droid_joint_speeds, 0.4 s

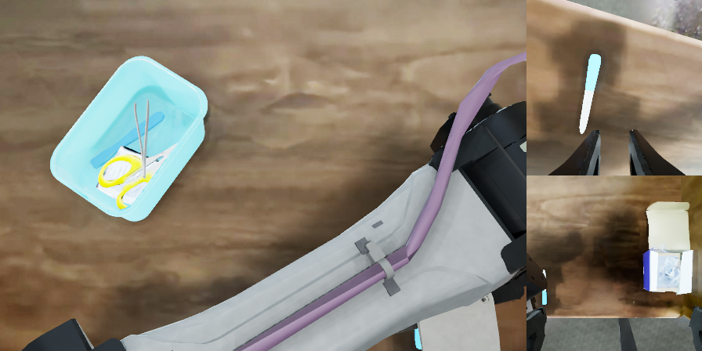R joints 15 75 92 -80 8 13, 275 -260 309, 47 -2 -89, -1 -100 2, 90. L joints -57 143 133 -88 -3 108, 253 -64 75, -3 14 -99, -25 96 14, 18. Camera 148 -2 700, 30 8 -95, 2 -100 -8

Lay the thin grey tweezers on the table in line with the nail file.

[0.00, 0.00, 0.00, 0.00, 0.00, 0.00, 0.00, 0.14, -0.11, -0.11, 0.00, -0.01, -0.60, 0.82]
